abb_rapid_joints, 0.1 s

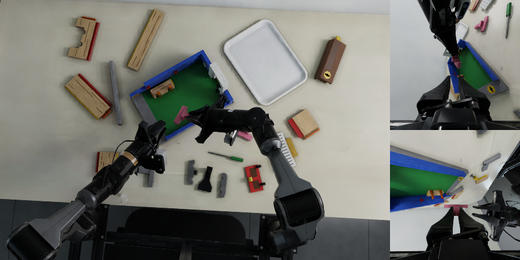R joints 22 106 -66 70 49 98, 329 -4 156, 10 79 -60, -87 37 33, 12. L joints -39 77 -26 -13 -19 80, 290 84 173, 75 -50 -44, -52 -3 -85, 20. Camera 127 -26 1315, 14 1 -99, 7 -100 0
T_ROB_R: MoveAbsJ [21.7,106.1,-65.6,69.6,48.7,97.9], vmax, fine, tool0;
T_ROB_R: g_MoveTo 11.6;
T_ROB_L: MoveAbsJ [-39.0,77.4,-26.3,-12.7,-19.4,79.7], vmax, fine, tool0;
T_ROB_L: g_MoveTo 20.4;

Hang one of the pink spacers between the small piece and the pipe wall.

T_ROB_R: MoveAbsJ [25.4,108.3,-75.5,55.7,50.7,86.8], vmax, fine, tool0;
T_ROB_R: g_MoveTo 0.0;
T_ROB_L: MoveAbsJ [-25.7,72.9,-33.0,-13.6,5.4,61.7], vmax, fine, tool0;
T_ROB_L: g_MoveTo 21.1;
